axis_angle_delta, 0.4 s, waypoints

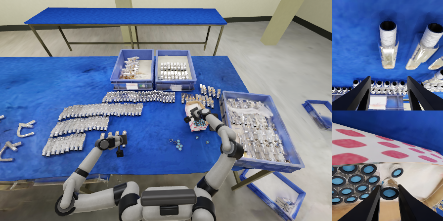R 612 -258 92, 38 -5 -92, 82 48 31, 22. L 430 308 79, 54 6 -84, -11 99 -1, 45. Camera -69 18 1013, 63 -3 -77, -4 -100 2

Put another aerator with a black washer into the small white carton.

right position: 0.4 -0.1 -1.3; rotation: -0.91 -0.41 -0.07 1.0; gripper: 0.0
left position: 0.0 0.0 0.0; rotation: 0.07 0.86 -0.50 0.6; gripper: 4.6
